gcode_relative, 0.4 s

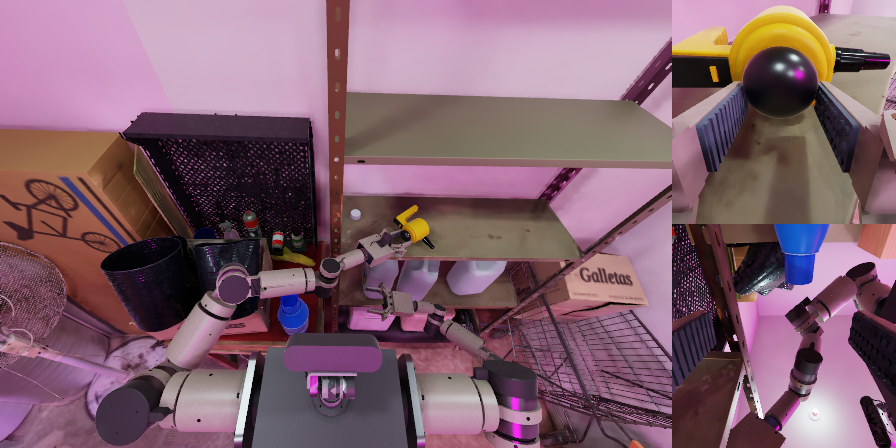R 337 -131 195, 0 96 27, -100 0 1, 76. L 467 -239 409, 54 -80 -27, -83 -56 1, 43. Camera -69 10 1147, 62 -2 -78, 1 -100 3

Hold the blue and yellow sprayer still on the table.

T2 G91 G1 X-12.7 Y12.4 Z13.3 A0.0 B0.0 C0.0 S61.0
